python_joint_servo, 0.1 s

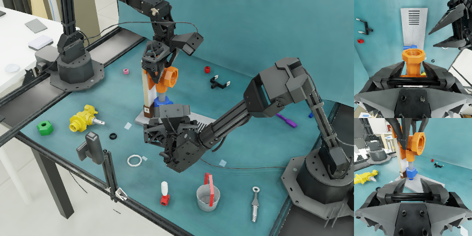R joints 37 31 17 93 -81 -40, -83 -13 112, 76 63 -16, 64 -77 1, 47. L joints -1 11 -6 1 86 -9, -9 59 194, 1 1 -100, -99 -13 -1, 58. Camera -682 -439 796, 61 40 -69, 55 -84 0
right.servo_j([0.645, 0.550, 0.303, 1.627, -1.415, -0.705])
right.gripper.move(0.047)
left.servo_j([-0.025, 0.188, -0.108, 0.019, 1.500, -0.163])
left.gripper.move(0.058)

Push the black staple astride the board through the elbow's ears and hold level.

right.gripper.move(0.049)
left.servo_j([-0.026, 0.180, -0.182, 0.019, 1.576, -0.163])
